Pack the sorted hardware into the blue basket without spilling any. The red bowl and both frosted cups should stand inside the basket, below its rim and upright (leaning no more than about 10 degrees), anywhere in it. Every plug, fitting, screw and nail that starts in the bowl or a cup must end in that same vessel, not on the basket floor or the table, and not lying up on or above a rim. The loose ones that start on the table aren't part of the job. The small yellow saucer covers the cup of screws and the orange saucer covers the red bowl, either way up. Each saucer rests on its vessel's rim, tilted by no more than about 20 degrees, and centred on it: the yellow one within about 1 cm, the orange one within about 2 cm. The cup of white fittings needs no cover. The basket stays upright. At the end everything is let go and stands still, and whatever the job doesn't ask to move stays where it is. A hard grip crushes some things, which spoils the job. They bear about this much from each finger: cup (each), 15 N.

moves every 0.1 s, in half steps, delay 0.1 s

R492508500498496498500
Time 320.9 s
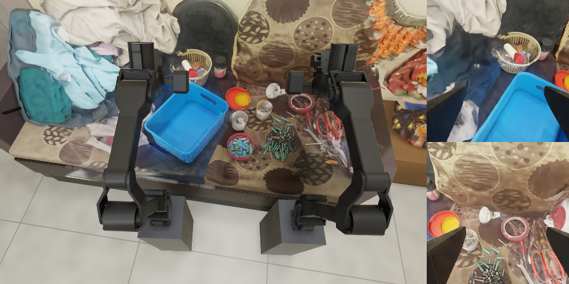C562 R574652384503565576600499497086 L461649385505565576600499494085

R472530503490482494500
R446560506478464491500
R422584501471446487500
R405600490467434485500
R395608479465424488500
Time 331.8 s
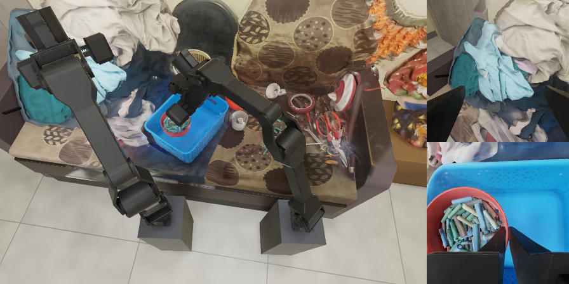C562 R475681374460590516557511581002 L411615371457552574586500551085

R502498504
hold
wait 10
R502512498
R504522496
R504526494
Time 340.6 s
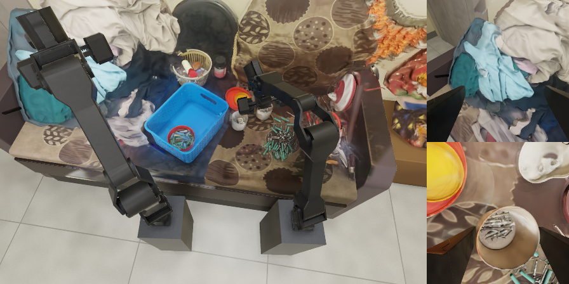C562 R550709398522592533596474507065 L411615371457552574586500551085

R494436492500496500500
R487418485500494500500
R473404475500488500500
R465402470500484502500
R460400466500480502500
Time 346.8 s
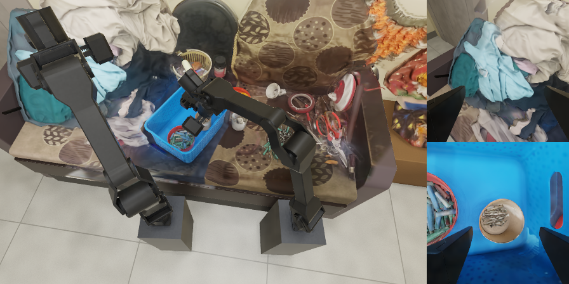C562 R493692378486591538561478576071 L411615371457552574586500551085

R581436468495502528500
R579434466497502530500
R573438469497504528500
R567444471497504524500
R537468482499502514500
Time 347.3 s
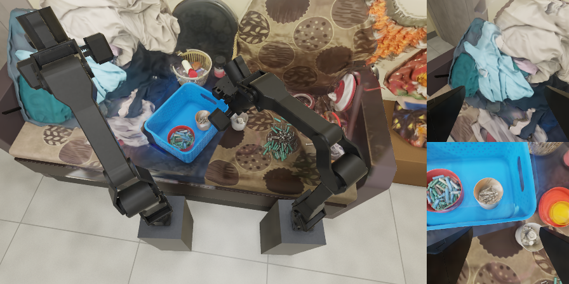C562 R513673371464586536568498574071 L411615371457552574586500551085

R512490493
hold
hold
hold
R502514508
R511542528
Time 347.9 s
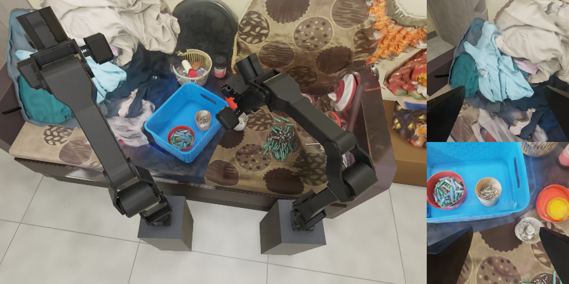C562 R515672370462585536567499574071 L411615371457552574586500551085

R526580551500502500500
R539604560
R549610556500504502500
R546596540
R533564523
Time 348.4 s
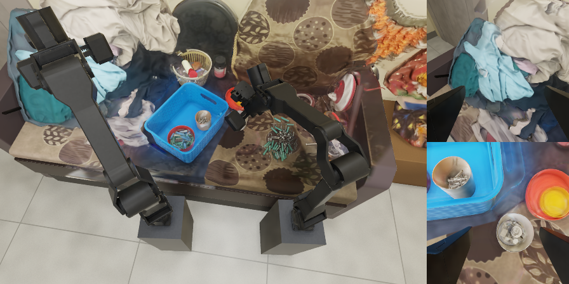C562 R524696382462585537569500572071 L411615371457552574586500551085

R514526507
R502506500
hold
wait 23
R496510504
R494520506
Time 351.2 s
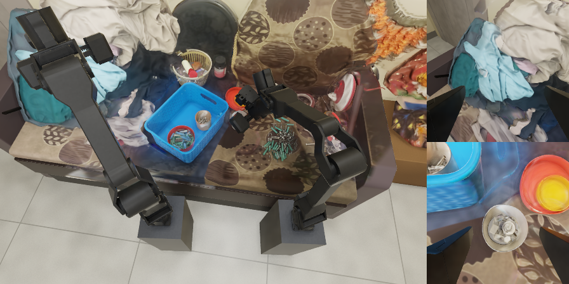C562 R526699383461584537569500572071 L411615371457552574586500551085

R492526506
R494528506
R494528506
R496526504
R498522502
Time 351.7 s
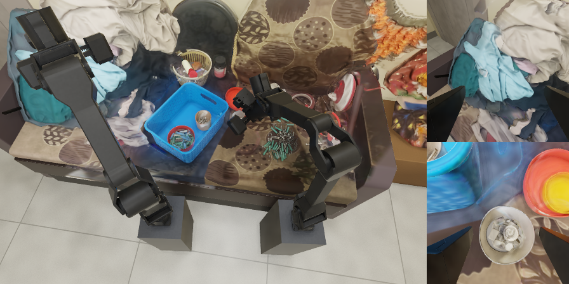C562 R524706385461584537569500572071 L411615371457552574586500551085

R498520502
R500512504500502500494
R500510502500502500494
R502506500500500498491
R500502500500500498495
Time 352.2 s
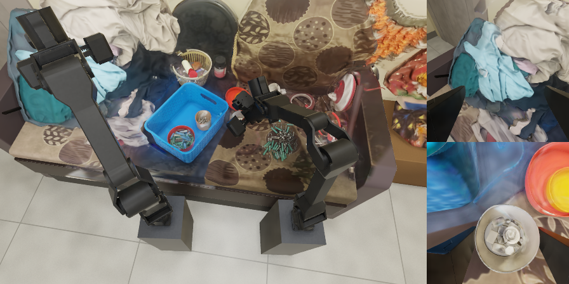C562 R524709385461584537569500572062 L411615371457552574586500551085

hold
hold
hold
hold
R500480500
R500458498
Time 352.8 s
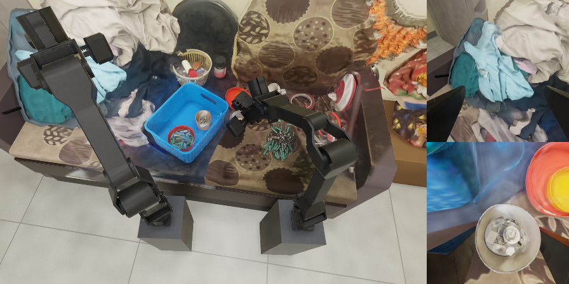C562 R524708385462585537569500572059 L411615371457552574586500551085

R502426490
R505404486500504502500
R507390478500506502500
R507388470500508500500
R507384468500510500500
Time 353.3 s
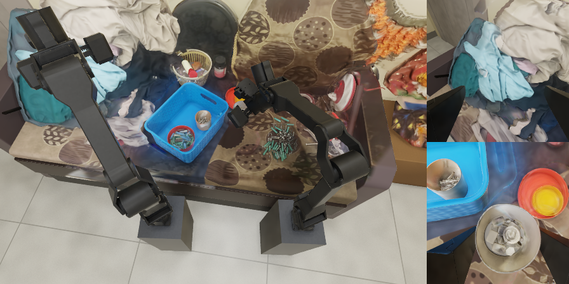C562 R525685381463585538572500570059 L411615371457552574586500551085

R509386468498510500500
R507392470498508500500
R507400472500508500500
R503442484
R502480494
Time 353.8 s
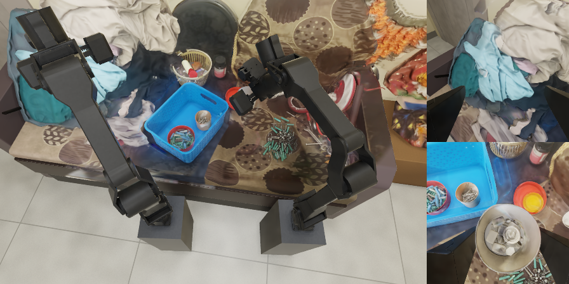C562 R526660375466585541576500564059 L411615371457552574586500551085

hold
hold
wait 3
R488506507
R453520528
R406542548
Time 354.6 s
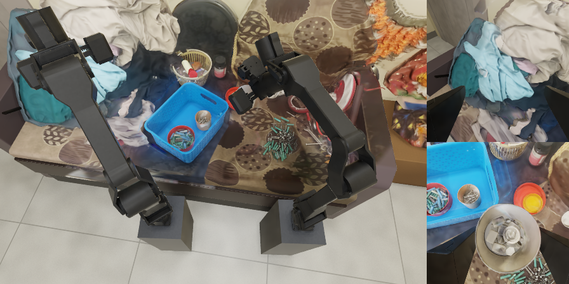C562 R522662377466585540576500565059 L411615371457552574586500551085

R362568556498500500500
R332588548
R321600530500500502500
R330600510
R362588494500500504500
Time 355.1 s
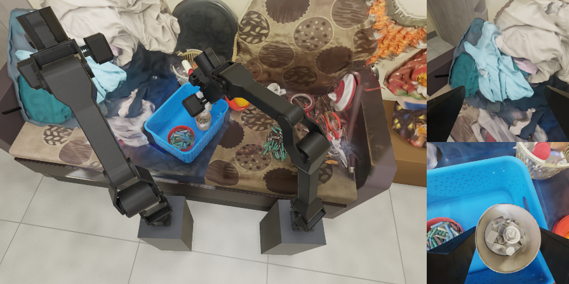C562 R482685386466585540575500566059 L411615371457552574586500551085

R414558492
R466524498
R494500502
R500496502
hold
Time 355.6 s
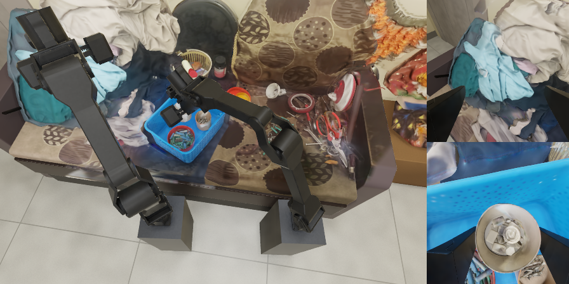C562 R472693385465585540576501565059 L411615371457552574586500551085

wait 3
R496506506
R494514510
R494520510
R498524506
R500526502
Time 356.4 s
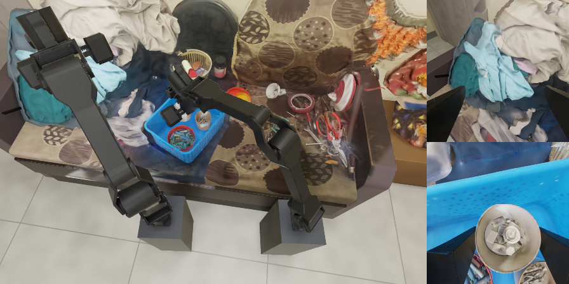C562 R471696386465585540576500565059 L411615371457552574586500551085

R500528500
R500526502
R500526502
R500522502
R500520500
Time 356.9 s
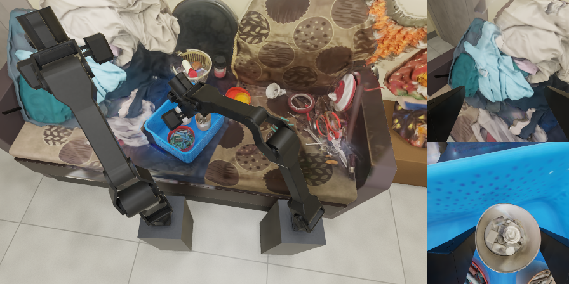C562 R471702387465585540576500565059 L411615371457552574586500551085

R500514500
R500510498
R500504498500500500513
R500502500500500500513
R500502500500500500509
